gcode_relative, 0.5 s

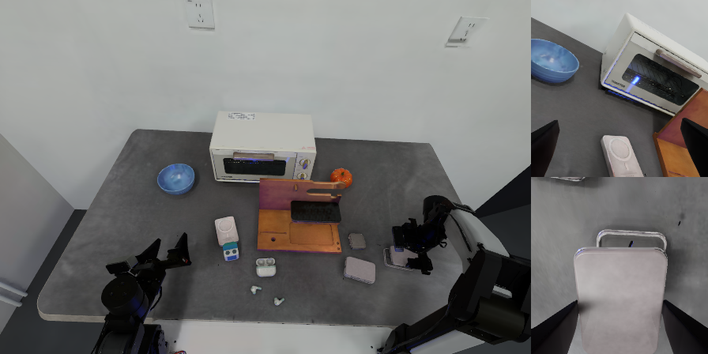R 262 -405 57, 1 0 -100, 99 -13 1, 60. L 227 276 186, 98 -14 -16, -4 -87 50, 88. Camera -70 46 812, 64 -1 -77, 2 -100 3

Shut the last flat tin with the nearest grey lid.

T1 G91 G1 X9.1 Y2.5 Z1.1 A0.0 B0.0 C-2.2 S18.2
